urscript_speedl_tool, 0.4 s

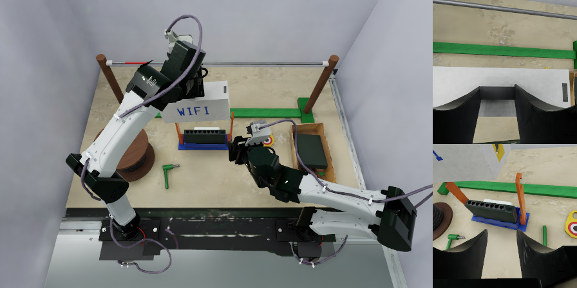R 68 749 415, -36 22 91, 92 24 31, 40. L -72 602 518, 8 61 79, 99 -12 -1, 46. Camera 957, 1 88 48, 100 -1 0

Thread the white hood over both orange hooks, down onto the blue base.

speedl(in_tool([0.001, -0.001, -0.001, 0.00, -0.01, 0.00]), a=5) # right
rq_move(138) # right
speedl(in_tool([0.000, 0.000, 0.001, 0.00, 0.00, 0.00]), a=5) # left
rq_move(254) # left
